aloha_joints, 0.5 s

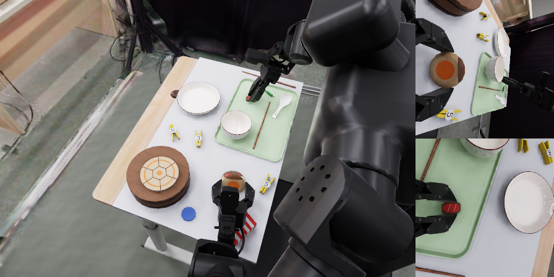R joints 39 -30 -24 -129 -6 65 37, 256 -420 23, 33 12 -94, 32 -95 -1, 26. L joints -36 58 -103 -107 30 -13 2, 203 -1 40, 22 -85 -49, -97 -25 0, 77. Camera 128 427 909, 21 -54 -82, -93 -36 0
[-0.630, 1.017, -1.803, -1.861, 0.516, -0.222, 0.037, 0.71, 0.686, -0.519, -0.413, -2.253, -0.097, 1.138, 0.647, 0.24]

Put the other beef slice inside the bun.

[-0.630, 1.017, -1.803, -1.861, 0.516, -0.222, 0.037, 0.66, 0.845, -0.719, -0.401, -2.570, -0.100, 1.176, 0.752, 0.19]
